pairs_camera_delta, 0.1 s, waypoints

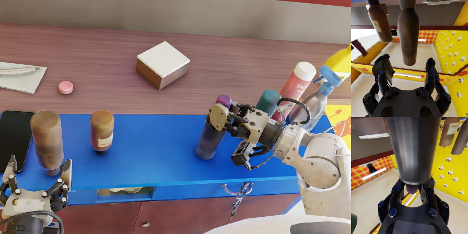R 91 -21 775, -86 -44 27, -50 55 -67, 33. L -246 83 644, 0 -79 62, -98 -12 -16, 87. Camera 1588, 19 -63 -75

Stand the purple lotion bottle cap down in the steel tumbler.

R: position x=+0 y=+0 z=+0 rotation rx=+0.0 ry=+0.0 rz=+0.1 grip=+15 | L: position x=+0 y=+0 z=+0 rotation rx=-0.1 ry=-0.2 rz=+0.0 grip=+1
